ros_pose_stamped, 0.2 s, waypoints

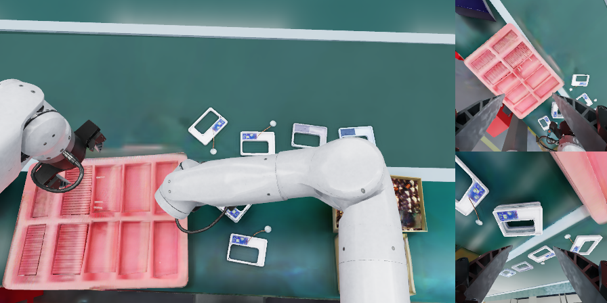R 357 19 88, 30 -29 -91, 69 72 -1, 69. L 329 300 284, 0 0 -100, 80 -60 0, 82. Camera 100 6 1084, 32 1 -95, 3 -100 0
right_pose: {position: {x: 0.3572, y: 0.0189, z: 0.0881}, orientation: {x: 0.362, y: 0.907, z: -0.082, w: 0.199}}
right_gripper: {position: 0.0691}
left_pose: {position: {x: 0.3291, y: 0.2998, z: 0.2839}, orientation: {x: 0.895, y: 0.445, z: -0.001, w: 0.002}}
left_gripper: {position: 0.0820}

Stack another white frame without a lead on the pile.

right_pose: {position: {x: 0.3646, y: 0.0123, z: 0.0995}, orientation: {x: 0.376, y: 0.901, z: -0.083, w: 0.202}}
right_gripper: {position: 0.0824}
left_pose: {position: {x: 0.3289, y: 0.2997, z: 0.2839}, orientation: {x: 0.895, y: 0.445, z: -0.001, w: 0.002}}
left_gripper: {position: 0.0826}
